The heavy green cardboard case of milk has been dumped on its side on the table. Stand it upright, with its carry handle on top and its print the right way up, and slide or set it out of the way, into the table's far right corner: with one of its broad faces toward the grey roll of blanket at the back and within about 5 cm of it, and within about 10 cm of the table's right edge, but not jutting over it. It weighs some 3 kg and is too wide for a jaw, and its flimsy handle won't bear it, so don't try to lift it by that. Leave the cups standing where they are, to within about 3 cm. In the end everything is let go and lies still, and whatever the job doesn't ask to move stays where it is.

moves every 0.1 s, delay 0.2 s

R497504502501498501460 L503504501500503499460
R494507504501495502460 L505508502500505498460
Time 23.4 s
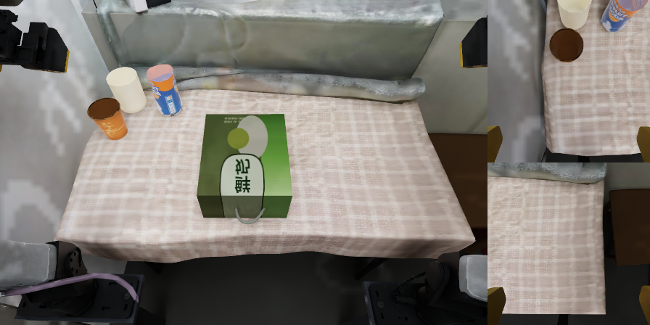C554 R589562341500588548600501497094 L413566344502590544600501495094

R485516508503489504460 L513516504501512496460
R477520512506483505460 L520521506503518494460
R470525510507478506460 L526525504504522493460
R464524508508476507476 L530524502505524492477
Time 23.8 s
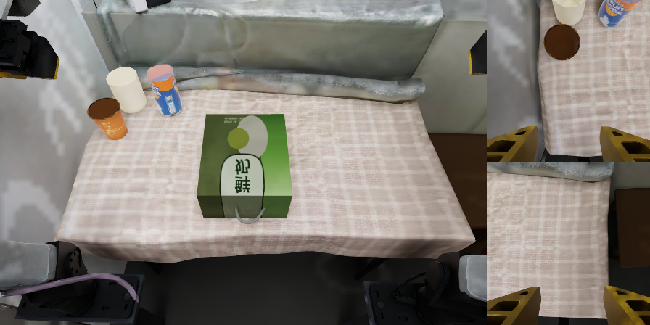C554 R587569344495588547600504503024 L415573345507591541599498488023

R469514504508480506495 L525514500505520494500
R468513503508480506500 L527513500506521493500
R466515504510479507500 L528515501508522492500
R469513502508482506500 L526512499506519493500
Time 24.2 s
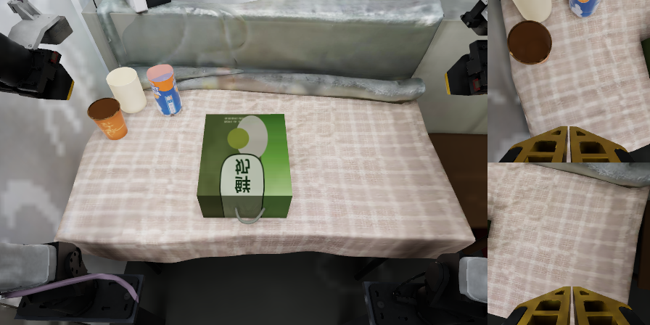C554 R578579346479584549596510524000 L422584346522589540594491468000

R468515500507481506500 L527514498506520493500
R465516501509480507500 L529515499508521492500
R469512500509482506500 L526513498507519492500
R467514497509481507500 L527513496508520491500
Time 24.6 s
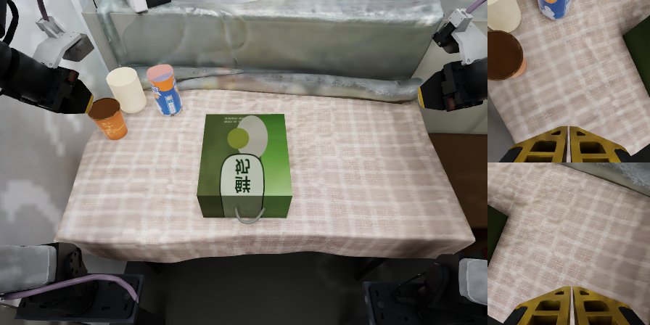C554 R570588347466580549590514540000 L428592345534586537587486452000

R465515498510480507500 L529514497510521491500
R468512496508482507500 L527511496508518492500
R467513494508481507500 L528511494508519491500
R465515495511480508500 L529513494510520490500
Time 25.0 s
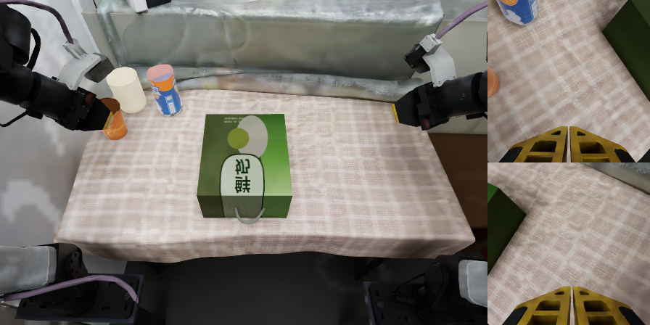C554 R563595347455576547583516554000 L434599344544583534578483440000

R469513494509482507500 L526511494509518490500
R468514490508481508500 L527511492509519489500
R465515491510480509500 L529512492511520488500
R470514490507483508500 L526510492509517490500
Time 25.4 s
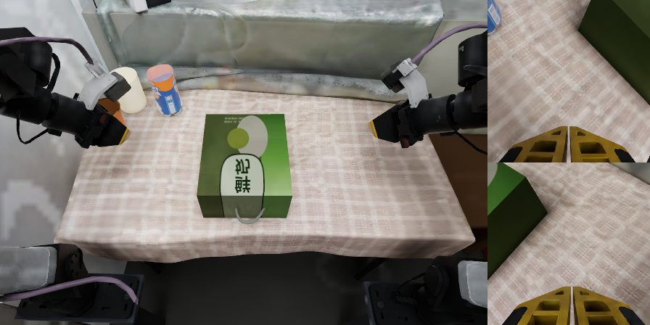C554 R555602346444569545573515567000 L440606343555577532567482428000

R469517486506482508500 L527512489508518489500
R467517487509480509500 L528514489510520487500
R472513487507483508500 L523511489508517489500
R472515483506482509500 L525510486509517488500
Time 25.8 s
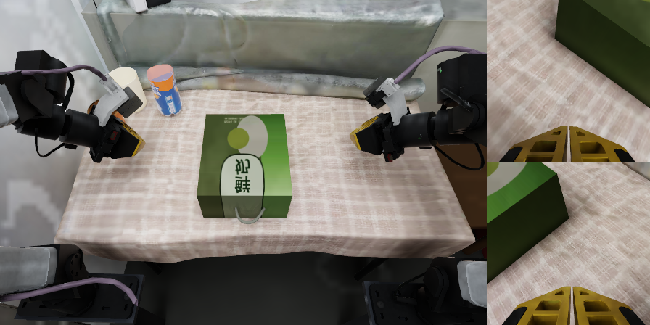C554 R546610343431560540558513581000 L447614340567569527551483416000

R469515483509480510500 L527509487512519486500
R466519477510477511500 L530513481512521484500
R466519471509476512500 L530514478512522483500
R469515469510476513500 L529509476513521481500
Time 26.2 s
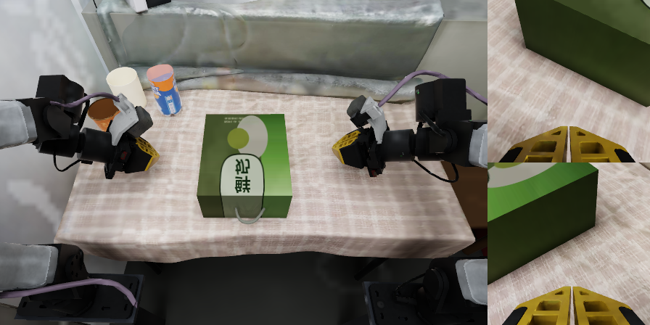C554 R539616339422553533544510589000 L453619336576561522537486408000

R471512469510476514500 L527506475514520481500
R479505476507482511500 L520500481511515484500
R483502476507484510500 L517496482510513485500
R485499477508485510500 L515495484511512485500
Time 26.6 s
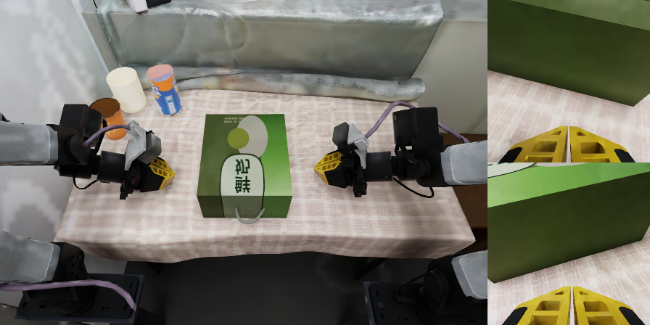C554 R531623331411540520523504597000 L460626329588547513518493402000

R485501476507484510500 L515497482510512485500
R488500481505487508500 L512495486507510488500
R490498484505489508500 L510493488507509489500
R492496485506490508500 L508492490507508489500
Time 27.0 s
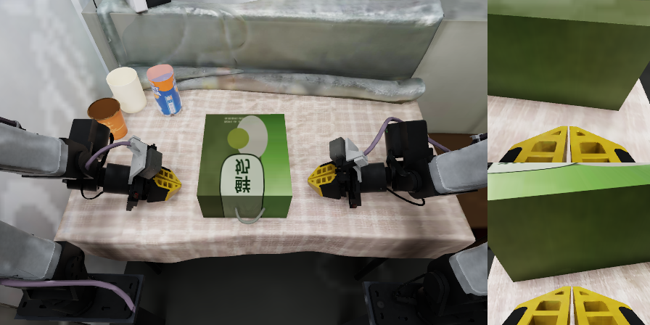C554 R529624326407534512513500599000 L463627325592538508510498400000

R492497484504490507500 L508494490507507489500
R493497484504491507500 L508493490507507490500
R493497486505491506500 L507493490506506490500
R494498485504491506500 L507493491506506491500
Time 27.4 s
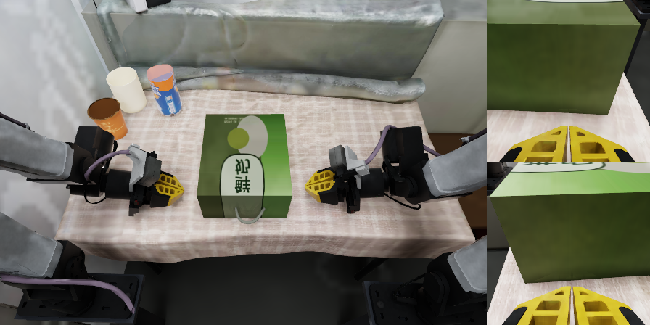C554 R527625323405529508507496600000 L465627323594532505504503400000

R494497486504491506500 L506493491506505491500
R495496489503493505500 L505492493505504492500
R495495492503495504500 L504493495503504493500
R496495494502496504500 L504493497502503494500
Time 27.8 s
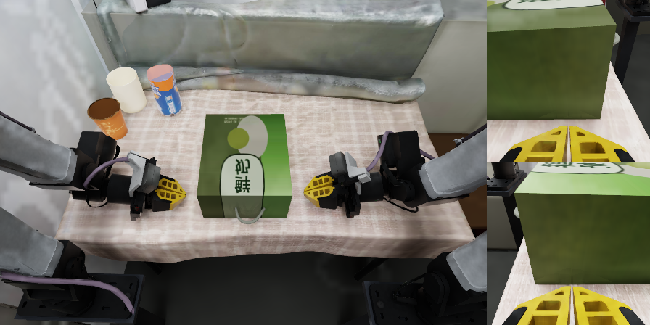C554 R527625321403526503502494600000 L466627321596528504502507400000

R497496494501496503500 L504493498502503495500
R497497494500497503500 L503492499502502495500
R497497495500497503500 L503492499501502495500
R497497495500497503500 L503492499501502495500
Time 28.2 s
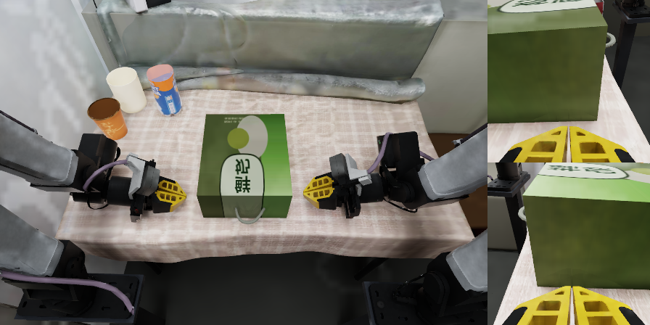C554 R527625320403525503501491600000 L466627320596527503501508400000

R497497495499497503500 L503493499502502496500
R497497495499497503500 L503493499501502496500
R497497495499497502500 L503493499501502496500
R497497495499497502500 L503493499502502496500
